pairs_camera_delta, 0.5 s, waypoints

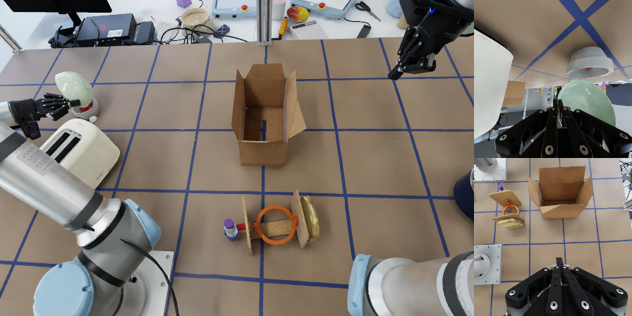R 363 -192 609, -18 47 87, 8 -87 49, 0. L -555 -193 916, 82 -30 49, -54 -67 50, 6. Camera 775, -8 -49 -87

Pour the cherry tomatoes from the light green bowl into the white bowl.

R: position x=+0 y=+0 z=+0 grip=-1 | L: position x=-3 y=+1 z=+0 rotation rx=+0.9 ry=+2.0 rz=-1.2 grip=-6
